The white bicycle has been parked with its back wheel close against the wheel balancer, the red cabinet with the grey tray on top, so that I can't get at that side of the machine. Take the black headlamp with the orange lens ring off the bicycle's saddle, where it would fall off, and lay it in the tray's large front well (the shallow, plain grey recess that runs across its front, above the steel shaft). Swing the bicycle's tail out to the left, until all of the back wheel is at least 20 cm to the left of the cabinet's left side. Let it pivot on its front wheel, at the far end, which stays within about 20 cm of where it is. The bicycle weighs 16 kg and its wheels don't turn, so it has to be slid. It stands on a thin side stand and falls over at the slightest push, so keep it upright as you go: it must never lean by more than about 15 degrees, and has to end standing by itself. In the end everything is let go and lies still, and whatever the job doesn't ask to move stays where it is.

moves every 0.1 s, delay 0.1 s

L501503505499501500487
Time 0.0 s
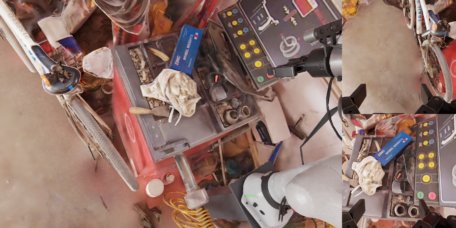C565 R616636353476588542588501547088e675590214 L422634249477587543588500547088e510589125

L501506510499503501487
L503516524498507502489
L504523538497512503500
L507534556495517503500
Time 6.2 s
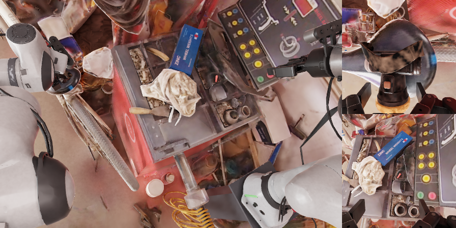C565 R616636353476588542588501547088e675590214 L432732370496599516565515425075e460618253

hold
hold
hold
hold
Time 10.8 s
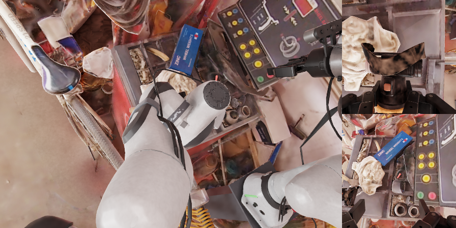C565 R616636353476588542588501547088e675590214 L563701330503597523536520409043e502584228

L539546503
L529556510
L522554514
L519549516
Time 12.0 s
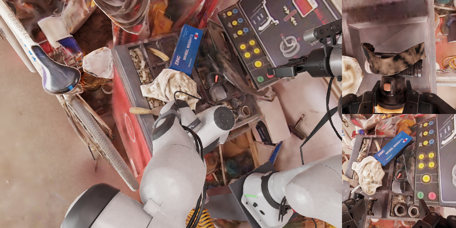C565 R616636353476588542588501547088e675590214 L576731328502598521535519408043e513601238

L505510510
L505505511
L505502511
L505500510
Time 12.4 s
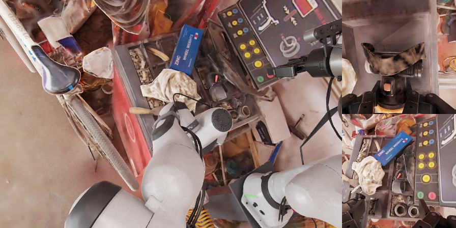C565 R616636353476588542588501547088e675590214 L576734329503598521535519408043e514603239

L504500510
L504501509
L503501508
L502502505
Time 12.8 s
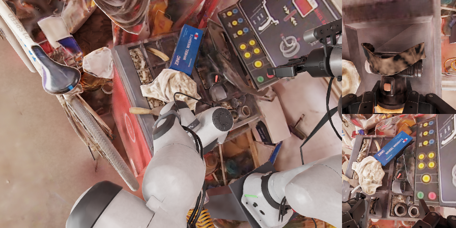C565 R616636353476588542588501547088e675590214 L577733331502597522536520409043e514604239

L501502503
hold
hold
hold
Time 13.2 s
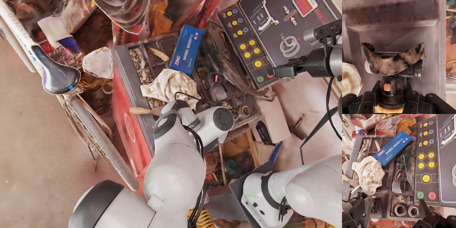C565 R616636353476588542588501547088e675590214 L577734331502597523537520409043e515605239

L499499498
L499499498
L499499498
L499499498
L499499498
L499499498
L499499498
L499499498500501501517
L499499498500501500517
L499499498500501500517
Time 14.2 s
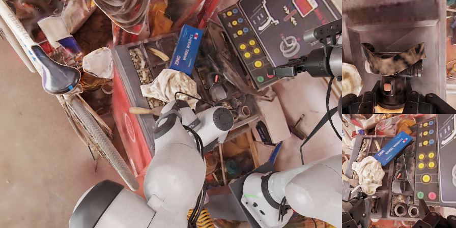C565 R616636353476588542588501547088e675590214 L577734331502597523536521409048e515605239

L499500498500500500511
L499500498
L498500498
L498500498
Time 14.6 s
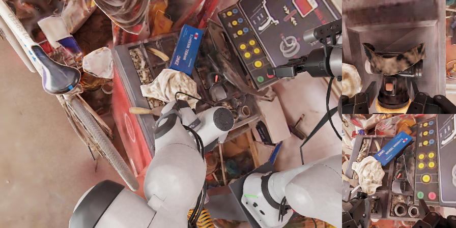C565 R616636353476588542588501547088e675590214 L577734331502597523536521409059e515605239

L498500498
L498500498
L498499499
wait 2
L500494499
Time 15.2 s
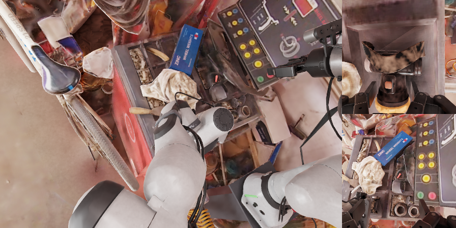C565 R616636353476588542588501547088e675590214 L577734331502597523536521409059e515604239

L500489497
L500472493
L500457489
R495503498 L491439487497497497500
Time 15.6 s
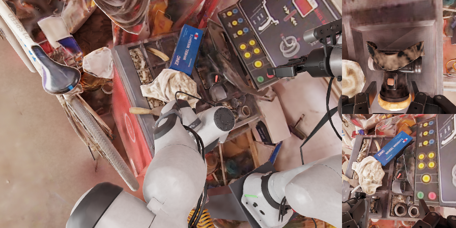C565 R616636353476588542588501547088e676590214 L577728331503597524536522409059e513600237

R489506497499498501500 L482428485494494494500
R474514492498496501500 L466427489488488487500
R459521489497494502500 L452432494484484481500
R441530485495492503500 L439447499483482477500
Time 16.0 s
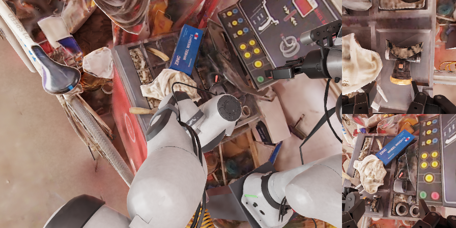C565 R612638351475588539586502551088e677589216 L570707329509598518548512413059e504589232

R430536483494491504500 L434460502483480476500
R424541482493490504500 L432479502484479476500
R421543482493490504500 L434491502485477476500
R421543482493490504500 L435499503486477475500
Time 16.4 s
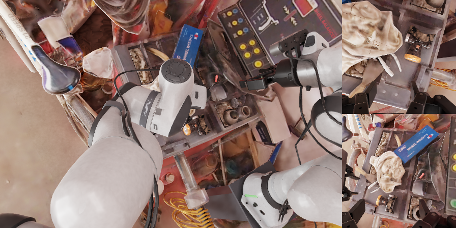C565 R591649345467589531580508560088e679583226 L547698332528596508568486428059e487581229

R420544482493490504500 L435502506486476475500
R420544482492490504500 L434502508487476475500
R420545482492490504500 L434500511488475475500
R419545483492490503500 L435500513489475475500
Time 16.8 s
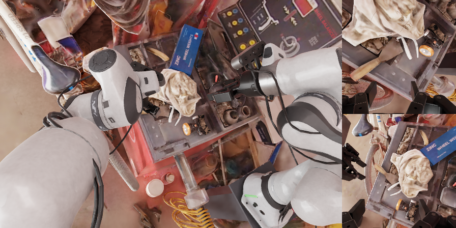C565 R569661337460589521572516568088e675572243 L523700332547588505579461453059e475580229

R418543485492489503500 L436501514489475475500
R417542487493488503500 L438504516492474474500
R417543489493488503500 L439507517495474473500
R417545491493488502500 L439510517497473473500
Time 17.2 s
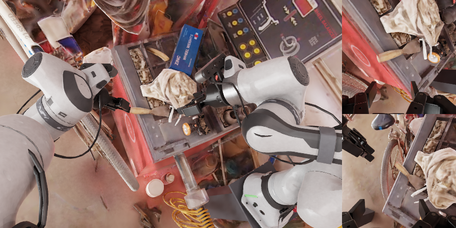C565 R544674327453588507561526575088e658563264 L497703333564575513576437485059e461582228

R417547492494488502500 L438512517499473473500
R420552491495488502500 L437512517500472473500
R423557490496487503500 L436512518501471473500
R432565487499493499500 L435511519501471473500
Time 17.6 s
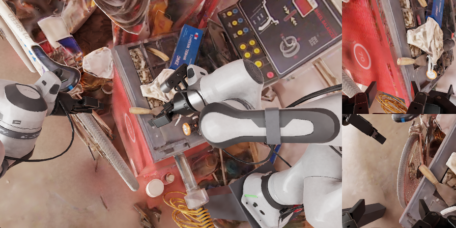C565 R526686320451587495552534578088e637563274 L479707333573562529563422507059e450586228

R439571484502498496500 L433511519502471474500
R452577480505504492500 L432513521502471474500
R461581475507507490500 L431515524502470475500
R471584471508510489500 L434522530505469476500
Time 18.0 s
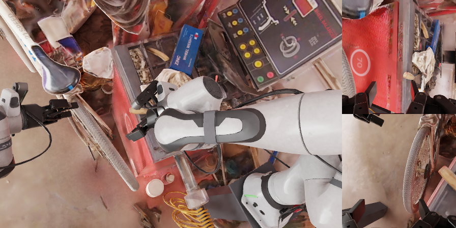C565 R513709311458591497555528579088e610571275 L456713333573544552534410528059e435594226

R478585470507512489500 L436528534507468478500
R481585472507513490500 L444535538509468480500
R483586475508513490500 L449540540510469482500
R482585486507511492500 L455539540510471484500
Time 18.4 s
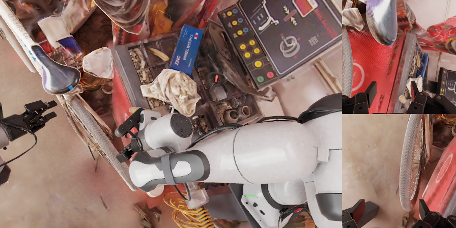C565 R510734299469595506565517574088e590585269 L442724338561530574507406532059e425605226

R481584497507508494500 L459537540510473487500
R481576510506505496500 L463530536510477489500
R482569518504503498500 L466524533509480492500
R482557519503502500500 L470516528508484494500
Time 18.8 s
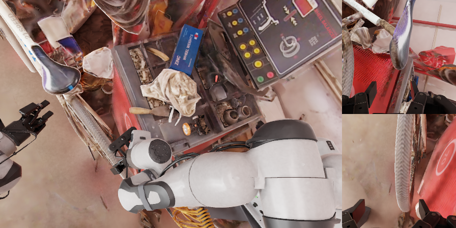C565 R509755298476596512569509572088e577601266 L435734343548521585491404528059e419617228

R483547516 L474510524507487496500
R484533513 L478504521507490498500
R486523510501500501500e489525509 L481500518506492500500
R487512506e493515503 L483498516505494501500
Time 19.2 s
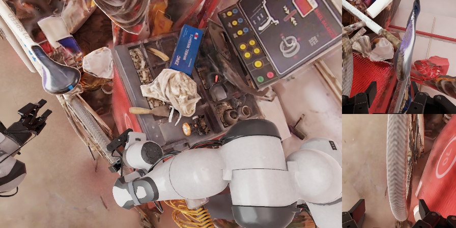C565 R507765301477596512571508570088e572610269 L433736345544518588487404526059e417621228

R489505503 L485498514505494501500
R491502503 L485498514505494501500
R494501503 L486499513505494501500
R495501503 L488500511504496500500
